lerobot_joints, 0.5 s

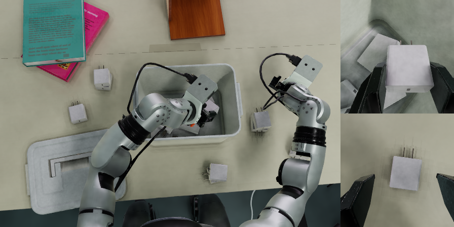R joints -59 -51 4 43 89 58 -55, 382 -329 56, 41 -32 -86, -63 -78 -1, 68. L joints -86 8 -42 31 -88 70 23, 322 -99 86, 24 -56 -80, -72 -65 24, 41. Camera 78 7 918, 28 -1 -96, -5 -100 0
{"right_j1.pos": -58.7, "right_j2.pos": -51.4, "right_j3.pos": 3.8, "right_j4.pos": 42.9, "right_j5.pos": 88.7, "right_j6.pos": 58.3, "right_j7.pos": -55.3, "right_grip.pos": 84, "left_j1.pos": -86.1, "left_j2.pos": 7.6, "left_j3.pos": -41.6, "left_j4.pos": 30.9, "left_j5.pos": -87.7, "left_j6.pos": 69.6, "left_j7.pos": 23.2, "left_grip.pos": 50}

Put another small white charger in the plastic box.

{"right_j1.pos": -59.5, "right_j2.pos": -47.6, "right_j3.pos": 10.1, "right_j4.pos": 53.8, "right_j5.pos": 78.8, "right_j6.pos": 49.3, "right_j7.pos": -41.2, "right_grip.pos": 66, "left_j1.pos": -86.8, "left_j2.pos": 12.2, "left_j3.pos": -39.7, "left_j4.pos": 28.3, "left_j5.pos": -89.8, "left_j6.pos": 72.2, "left_j7.pos": 23.3, "left_grip.pos": 69}
